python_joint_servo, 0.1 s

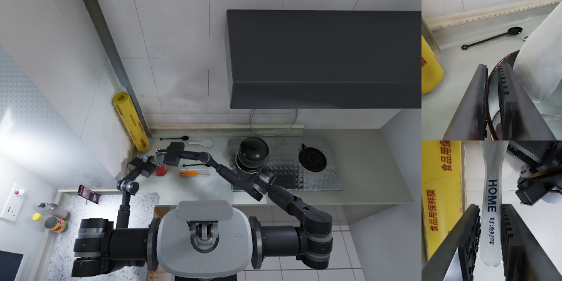R joints -49 105 38 -49 88 28 111, 543 270 224, 25 93 -25, -96 26 0, 14. L joints 80 94 -82 -104 -16 55 19, 550 329 136, 80 -38 -46, -42 -91 0, 8. Camera -130 -2 1444, 52 -3 -85, -2 -100 2
right.servo_j([-0.852, 1.839, 0.661, -0.853, 1.536, 0.497, 1.946])
right.gripper.move(0.014)
left.servo_j([1.396, 1.635, -1.428, -1.815, -0.286, 0.954, 0.336])
left.gripper.move(0.008)

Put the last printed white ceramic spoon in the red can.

right.servo_j([-0.866, 1.847, 0.660, -0.821, 1.581, 0.491, 1.873])
right.gripper.move(0.000)
left.gripper.move(0.001)
